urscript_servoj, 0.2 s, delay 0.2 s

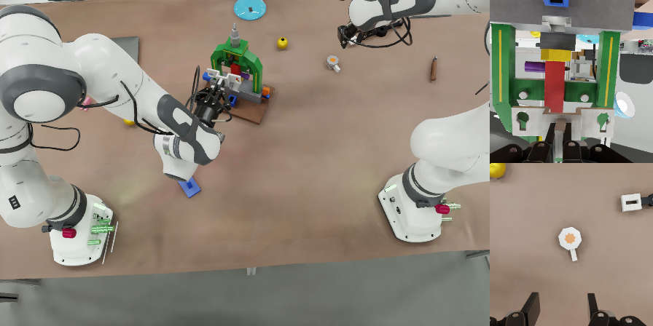R joints -20 -3 36 -138 0 143 -1, 498 -391 192, 12 0 -99, 26 -97 3, 51. L joints -61 22 -10 -145 134 97 8, 365 61 177, 92 -38 -2, 38 92 -5, 10. Camera -315 14 1057, 41 -2 -91, -6 -100 -1
servoj([-0.3468, -0.0512, 0.6212, -2.4100, 0.0028, 2.4898, -0.0132]) # right
rq_move(109) # right
servoj([-1.0630, 0.3854, -0.1721, -2.5349, 2.3347, 1.6905, 0.1474]) # left
rq_move(228) # left

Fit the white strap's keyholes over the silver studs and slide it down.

rq_move(111) # right
servoj([-1.0450, 0.4701, -0.1262, -2.4407, 2.4536, 1.7063, 0.1818]) # left
rq_move(255) # left
